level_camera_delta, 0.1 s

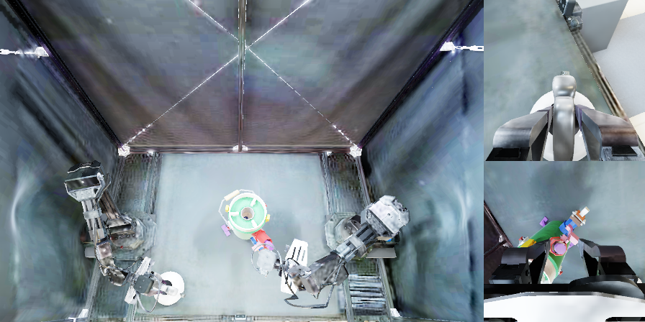R 151 927 122, -12 91 39, -29 35 -89, 37. L -283 1109 41, 67 71 -24, -34 0 -94, 21. Camera 1228, 1 89 45, 100 -1 0

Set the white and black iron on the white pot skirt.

R553487475469495494501 L501477502500500500479
